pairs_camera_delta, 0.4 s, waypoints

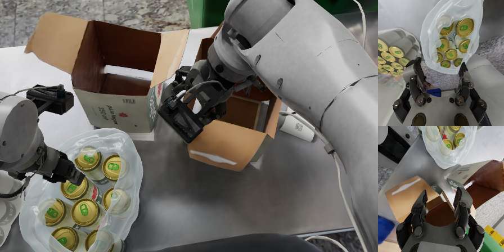R -12 -25 686, -48 48 73, -70 -72 1, 66. L -237 82 663, 0 35 94, 97 23 -9, 85. Camera 912, 0 -35 -94

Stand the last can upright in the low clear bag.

R: position x=+0 y=+0 z=+0 grip=-1 | L: position x=+0 y=-2 z=-4 rotation rx=+0.1 ry=+0.2 rz=-0.1 grip=+1
